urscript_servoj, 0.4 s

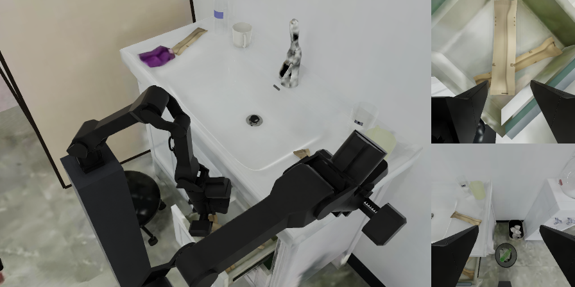R joints 0 70 74 -45 0 0, 351 -312 282, 75 0 -66, -1 -100 0, 86. L joints -47 142 54 14 0 -3, 244 44 -195, 19 -20 -96, -71 -71 1, 61. Camera -114 -497 890, 38 55 -74, 82 -57 0
servoj([-0.0073, 1.2196, 1.2870, -0.7822, -0.0045, 0.0017]) # right
rq_move(0) # right
servoj([-0.8254, 2.4781, 0.9385, 0.2518, 0.0009, -0.0445]) # left
rq_move(75) # left

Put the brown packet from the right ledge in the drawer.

servoj([-0.8565, 2.3817, 0.8849, 0.1990, -0.0315, -0.1186]) # left
